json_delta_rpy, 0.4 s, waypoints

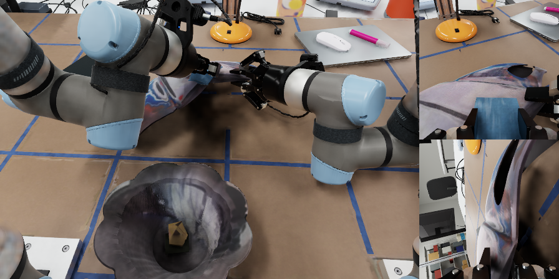R 507 -14 86, 67 66 -34, -33 -15 -93, 22. L 491 56 120, 71 -37 -61, -45 -89 2, 44. Camera -68 11 481, 68 5 -73, 6 -100 -1

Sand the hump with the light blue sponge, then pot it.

{"right": {"position": {"x": -0.2, "y": -0.9, "z": -2.7}, "rotation": {"roll": -0.1, "pitch": 0.5, "yaw": -0.1}, "grip": 0.00}, "left": {"position": {"x": 13.7, "y": 11.3, "z": -0.6}, "rotation": {"roll": -2.1, "pitch": 2.7, "yaw": -0.2}, "grip": 0.05}}
